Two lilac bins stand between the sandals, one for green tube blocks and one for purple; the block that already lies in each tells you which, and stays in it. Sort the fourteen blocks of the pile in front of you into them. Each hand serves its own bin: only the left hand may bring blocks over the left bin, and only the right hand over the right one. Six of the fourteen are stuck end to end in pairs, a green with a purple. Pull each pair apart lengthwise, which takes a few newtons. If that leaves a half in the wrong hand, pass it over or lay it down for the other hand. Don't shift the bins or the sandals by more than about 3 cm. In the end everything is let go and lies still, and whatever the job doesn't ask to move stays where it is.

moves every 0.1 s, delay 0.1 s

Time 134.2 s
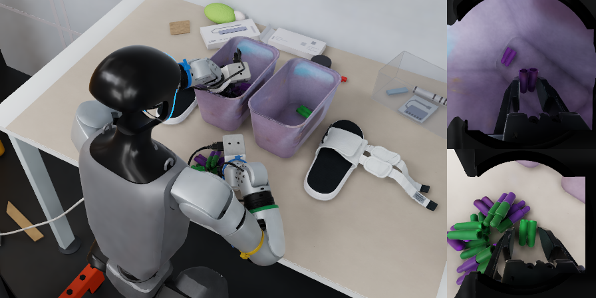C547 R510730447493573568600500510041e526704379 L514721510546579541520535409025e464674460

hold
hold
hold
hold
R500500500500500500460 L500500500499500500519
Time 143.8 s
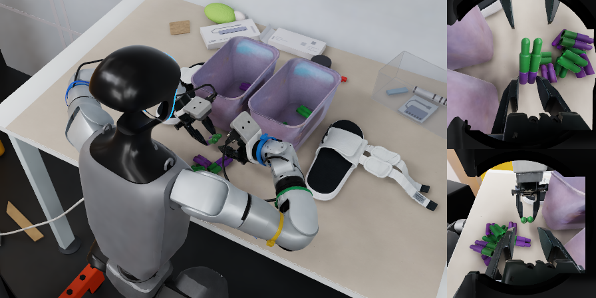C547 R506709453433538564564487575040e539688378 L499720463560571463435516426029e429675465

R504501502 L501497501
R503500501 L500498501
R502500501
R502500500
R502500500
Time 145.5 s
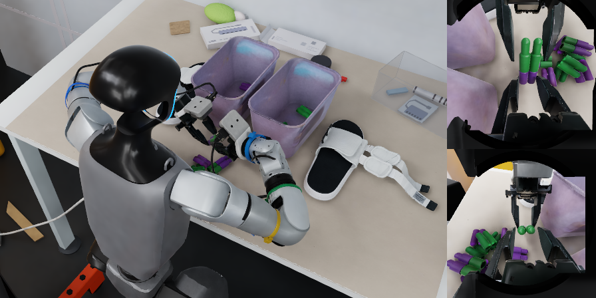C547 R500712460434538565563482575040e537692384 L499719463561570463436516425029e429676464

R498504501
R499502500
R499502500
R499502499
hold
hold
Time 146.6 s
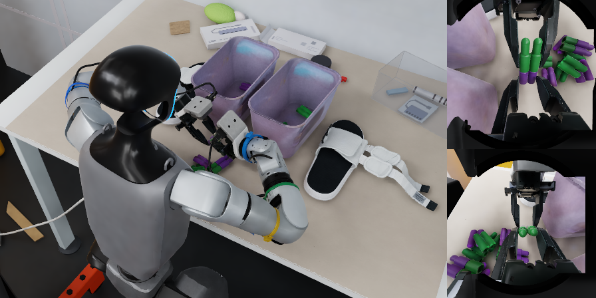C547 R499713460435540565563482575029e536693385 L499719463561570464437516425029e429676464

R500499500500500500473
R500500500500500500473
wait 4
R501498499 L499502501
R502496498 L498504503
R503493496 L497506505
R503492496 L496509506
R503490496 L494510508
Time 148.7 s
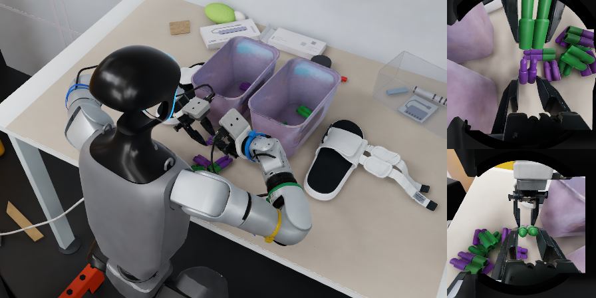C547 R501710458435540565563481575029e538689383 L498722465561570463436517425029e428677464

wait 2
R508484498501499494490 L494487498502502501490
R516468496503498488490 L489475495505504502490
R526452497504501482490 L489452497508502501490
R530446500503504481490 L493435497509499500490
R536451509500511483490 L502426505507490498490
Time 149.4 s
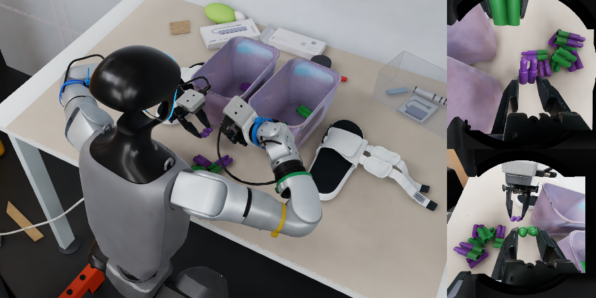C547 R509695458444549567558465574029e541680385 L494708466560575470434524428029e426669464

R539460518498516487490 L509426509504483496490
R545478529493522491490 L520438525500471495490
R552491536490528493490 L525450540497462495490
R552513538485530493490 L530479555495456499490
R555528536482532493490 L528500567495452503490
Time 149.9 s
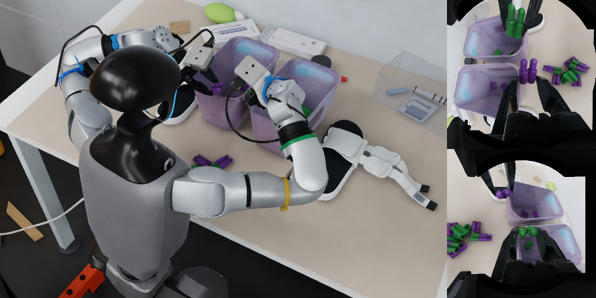C547 R524682470471561574569460560029e541668395 L504683477571571499469530410029e433659465

R551543532480531495490 L525525567495453507490
R550547529481532495490 L518536571497452510490
R540555521482530501490 L511550558497460511490
R534560513483530506490 L504557550497465510490
R523557504488526511490 L497559531494477507490
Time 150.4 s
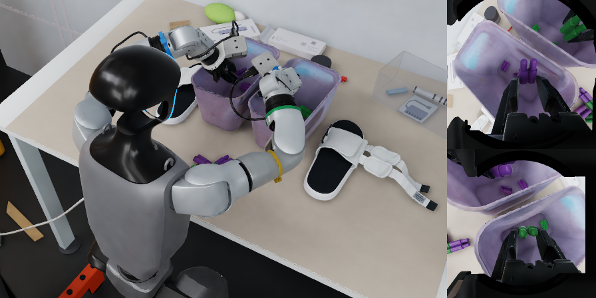C547 R537703482497580560590476537029e533668412 L514700500551580530523521405029e455664465

R516555498490523513490 L494559518493486505490
R512542495494518512490 L491548510493493503490
R502534497496513512490 L496539500494498501490
R504519497498507506490 L497520501
R503509499499503501490 L498507502
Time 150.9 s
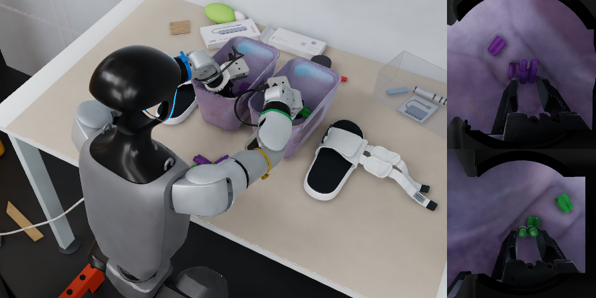C547 R540721481494585552599498514029e526674418 L512722503544586527536511407029e464671461

R504502499 L500499502
R503501499
R503501499 L500498501
R503500500 L500498501
R503500500 L501498500
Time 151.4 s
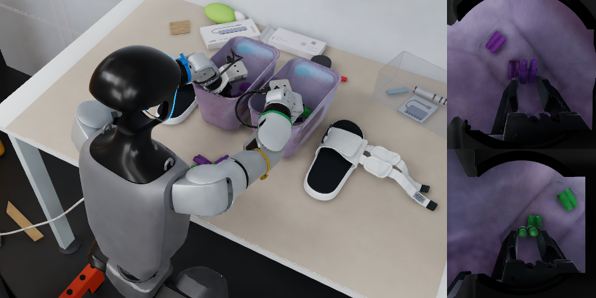C547 R540722481495585552599498514029e526674418 L512722503544586527535511407029e464672460

R503500500 L500498501
L501498500
hold
hold
hold
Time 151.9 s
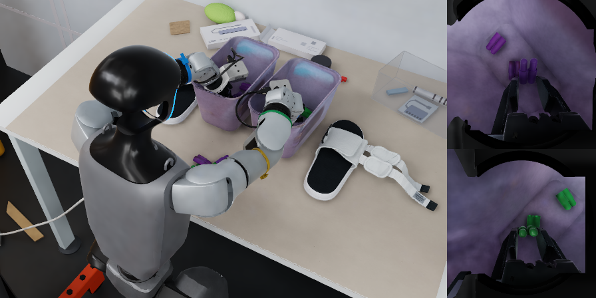C547 R541722481496585552599497514029e525674419 L512722503544586527535512407029e464672460

hold
R500500500500500500514 L500500500500500500517
R500500500500500500514 L500500500500500500517
R500500500500500500512 L500500500500500500514
hold
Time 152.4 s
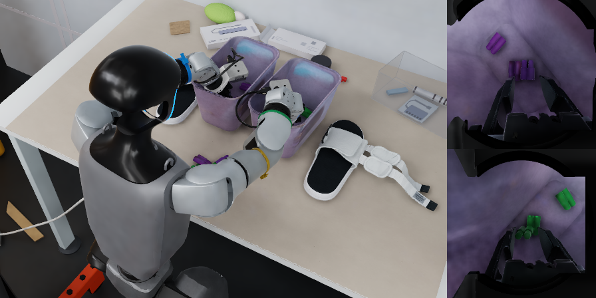C547 R541722481496585552599496514041e525674419 L512722503544586527535512407044e464672460

hold
hold
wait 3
R501482501501496495500 L501482502503504500500
R503464503502492491500 L503464504506508500500
R501445499506487489500 L502443498507514499500
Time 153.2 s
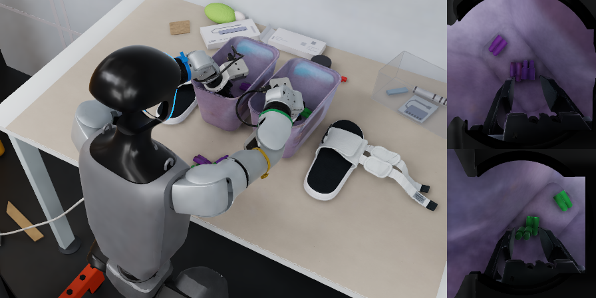C547 R542716482498585553598491517041e528672416 L513716504546584529531516406044e461669462

R497437495508483491500 L500435488506519498500
R483441484512479500500 L496439465502527499500
R475448473513477509500 L491448448499531501500
R461460463514473516500 L489466428498537505500
R460467456513472518500 L483477422498538508500
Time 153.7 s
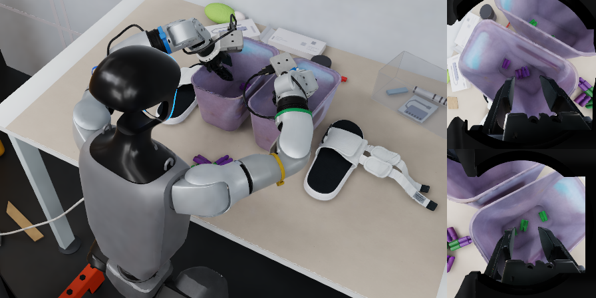C547 R540693473483575564590486541041e538667403 L510689492555582515495522403044e450657465

R458478449512470516500 L477497420499539514500
R458484446511469514500 L474510422500539519500
R464498447508472511500 L471535437499534526500
R467507451506473509500 L469551451499528530500
R478518460504481507500 L471563473500519531500
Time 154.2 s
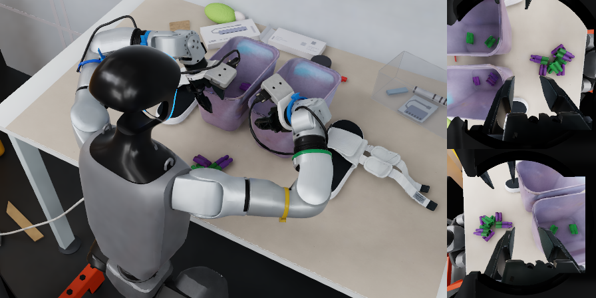C547 R525693450444563555569498573041e543671383 L499696461527596490439509421044e446652465

R487526468502488506500 L473566486501512529500
R494525478501494505500 L478559497502506524500e522527501
R499524485501498504500e495516485 L482550502503503518500
R502513492e497511491 L490528504503501510500
R504504497 L496511504501499503500
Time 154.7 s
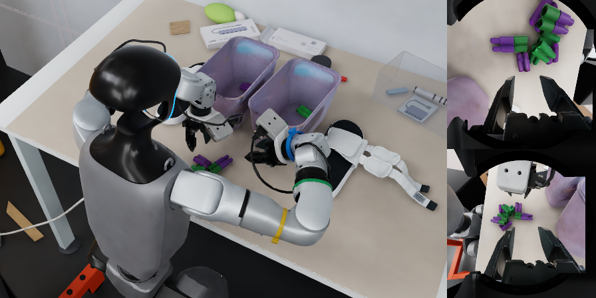C547 R520705439433558547560504580041e542676373 L490720456491599492428488431044e455659465

R504496501 L500502502
R504497500
R503497500 L502500499
R503497500 L502501499
R503499500 L502500499
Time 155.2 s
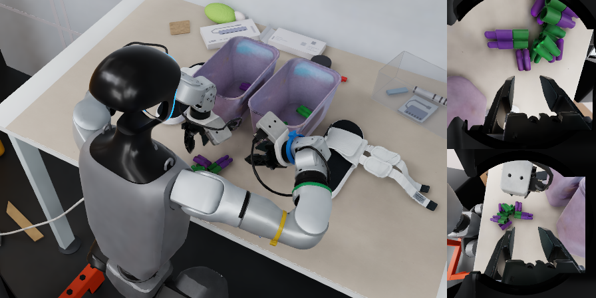C547 R521705440434558548560501580041e542677373 L489720457490599492429487431044e455661465

R502500499 L502499499
hold
hold
hold
hold
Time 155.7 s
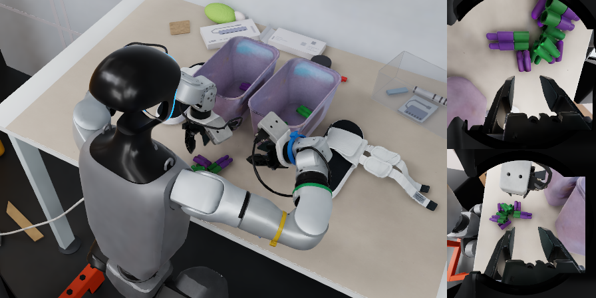C547 R522705439435558549561502579041e542677372 L490720457491599491429487430044e455662465

L500509500502500499500
L500518499504500497500
L501521500504500497500
L501518500503501497500
L502514501
L501512500
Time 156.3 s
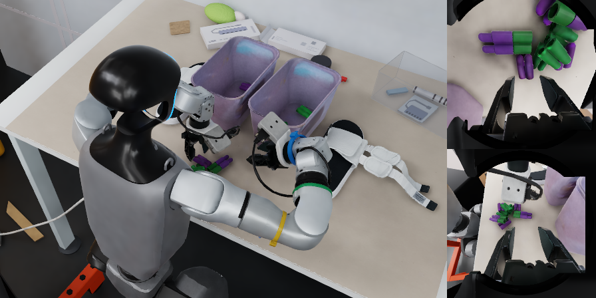C547 R521705439435558549561502579041e542677372 L489728456494600494429491430044e455666465

L500507500
L500503501
hold
hold
hold
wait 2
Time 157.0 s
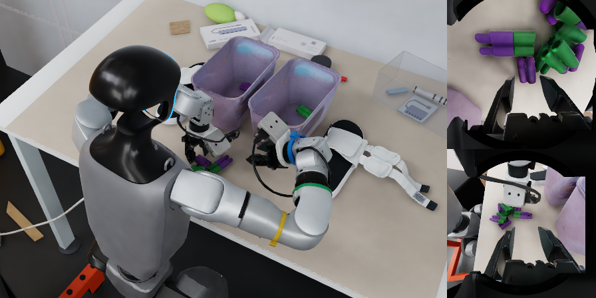C547 R521705439435558549561502579041e542677372 L489730456495600494429492430044e455668465

hold
hold
hold
L500500500500500500460
L500500500500500500460
L500500500500500500470
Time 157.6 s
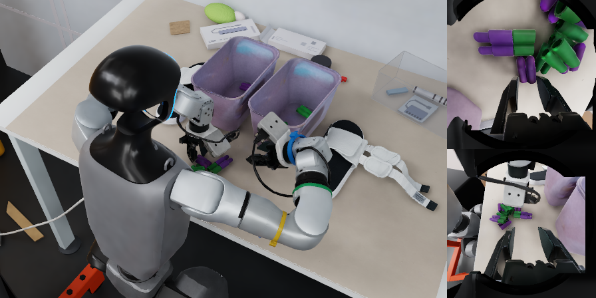C547 R521705439435558549561502579041e542677373 L489730456494600495429492430026e455667465

L500500500500500500475
L500500500500500500475
L500500500500500500475
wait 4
R493505503501492494500 L501482500500499500490
R486510506501485488500 L501464501499498499490
R481517508501477481500 L506443506495489488490
R480521507500474478500 L511434510491482477490
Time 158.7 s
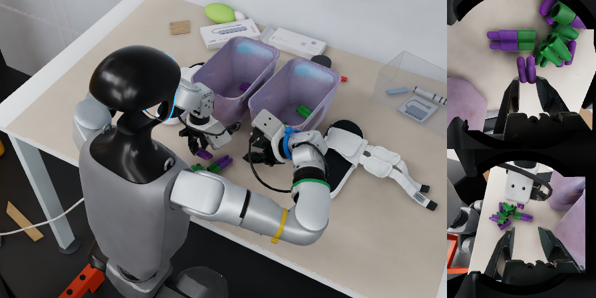C547 R517706442434563541548494588041e542678378 L490719459499600495431496427026e451663465

R480522506500472475500 L516429515489477469490
R480524505500471474500 L521425519490476464490
R480523505501468472500 L521434528492474466490
R480523505501465471500 L522440535492472468490
R484521505501465469500 L523463544494471475490
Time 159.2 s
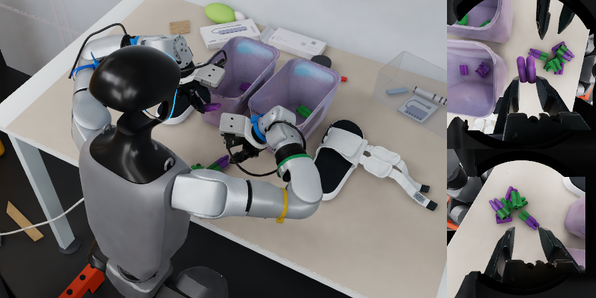C547 R506713445448584514497481598041e540677394 L497691470547588493467510406026e439658466

R486521504501465468500e488483540 L523480552494470481490
R489519504501466468500e485479538 L522503557497470489490
R490521501500467469500 L521516561500469494490
R492518502500471473500 L517522556504473498490
R496514502501475475500 L512523549506477500490
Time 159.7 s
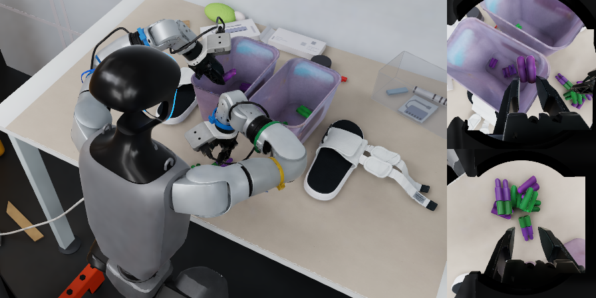C547 R499719446485599499441492581041e535672409 L508693493560579514511510401026e445662467

R500508502501485484500e488487516 L505514530505486500490
R502504502501494491500e494489508 L501506514502494500490
R503503501500499497500 L499499505
R501502500 L501498501
L502498500
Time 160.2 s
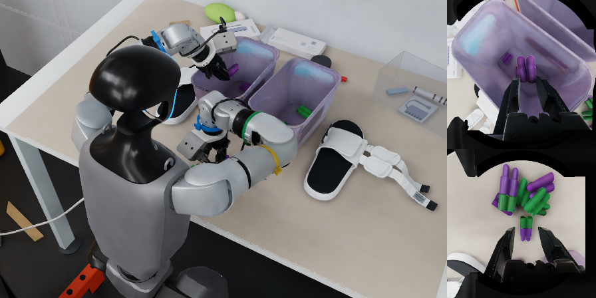C547 R499721447499600499431500572041e531669414 L508697501556579525523513404026e450665466

L502498499
L501498499
L501498499
hold
hold
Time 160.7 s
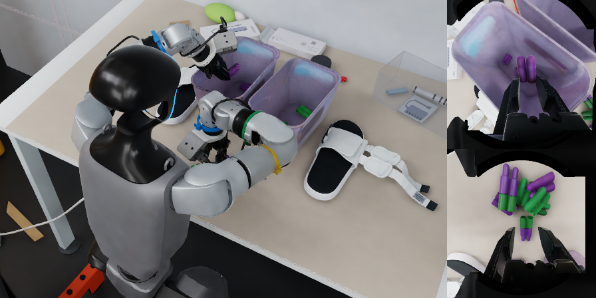C547 R499721447500600499431501572041e531669414 L509696500557578525523514404026e451665466

hold
hold
R500506501 L507507509503496501490
R500512502 L515515518507492503490
R501516502 L513531524511490509490
R501518501e497499503 L507543523512490514490
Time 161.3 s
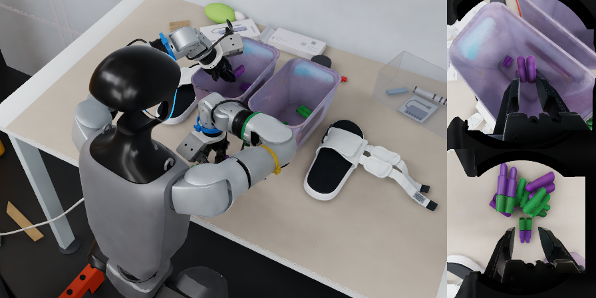C547 R499724447499600499431500572041e530670415 L514701503553579531527519406026e456667464

R501516501e497497503 L493546519510492516490
R501514499 L487544511507496516490
R500512497 L480535511506497514490
R500510498 L482532507504498512490
R501506499 L487519505503499507490
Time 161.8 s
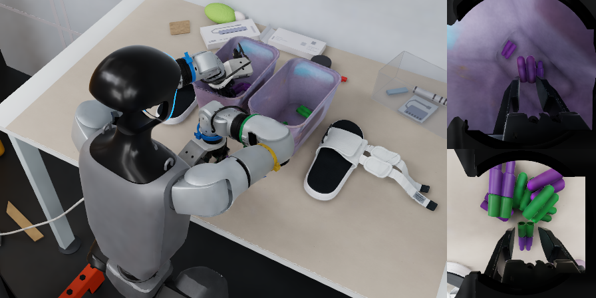C547 R499729447499600499431500572041e530670416 L511719507534585541527533410026e466671459

R501504500 L493510504502500504490
R501502500 L496503503
R501502500 L497503502
L498501501
L498501501
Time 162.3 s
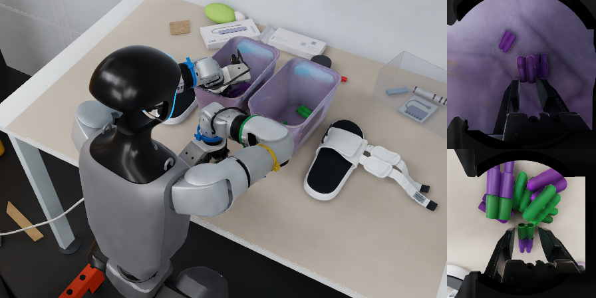C547 R499730448499600499431500572041e529671416 L509721507531585542527534410026e466673459

L498501501
L497501502
L498501501
L498501501
hold
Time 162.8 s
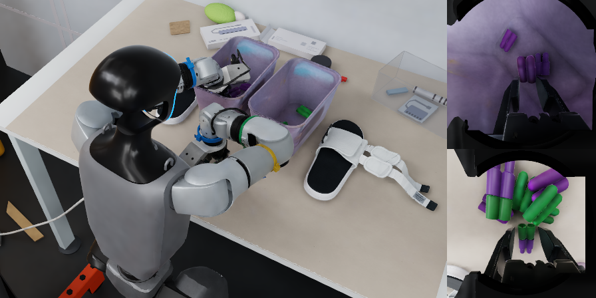C547 R499730447500600499431501572041e529671416 L509721508530585543526536410026e466673459

hold
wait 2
R500500500500500500460 L500500500500500500515
R500500500500500500460 L500500500500500500515
R500500500500500500473 L500500500500500500512
R500500500500500500473
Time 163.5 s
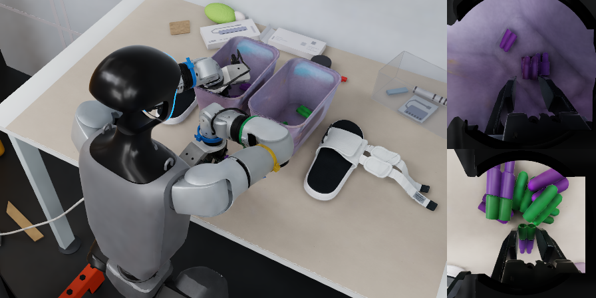C547 R499730447500600499431501572029e529671416 L509721508531585543526536410039e466673459

R500500500500500500473
hold
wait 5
R500493500 L507485499498502494500
R500486500 L514469497496505489500
R500473500500503503490 L518448492493510480500
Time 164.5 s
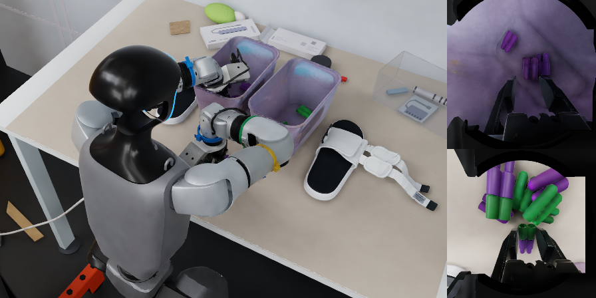C547 R499729448501600499431501572029e530670415 L509718508535584541526533409039e462671461

R499464499500505507490 L521435485492516474500
R499465499501512517490 L515435469490525470500
R500470500501519525490e519489476 L506440459489530469500
R500476500501523532490e521497470 L497453443490536472500
R500478501501524535490 L490458437492537473500
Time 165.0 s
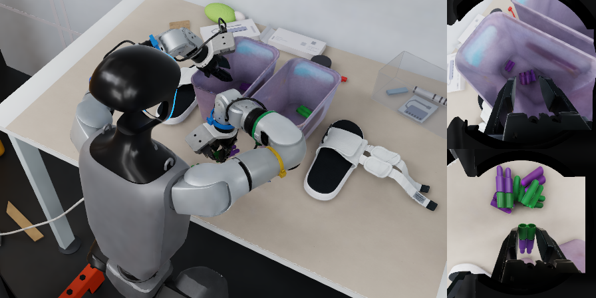C547 R502717448477597503450486585029e536667407 L510695499572568514506514401039e443668466

R500480501502524537490 L483468431495539476500
R503478504503525536490 L479470432498538477500
R502477504504524536490 L478480433500538478500
R504477505505524536490 L475489438501535480500
R502478505505523537490 L481503445500530479500
